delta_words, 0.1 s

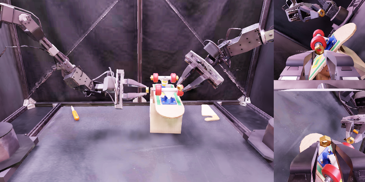R 154 188 570, -78 54 -30, -60 -54 59, 19. L 27 229 643, 100 0 -6, -3 85 -53, 19. Camera 409, 0 34 94, 100 0 0

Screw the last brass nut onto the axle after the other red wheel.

R right 44 down 8 away 40 tipnear 19 cw 17 tipleft 8 close 19 L right 0 tipaway 0 close 19
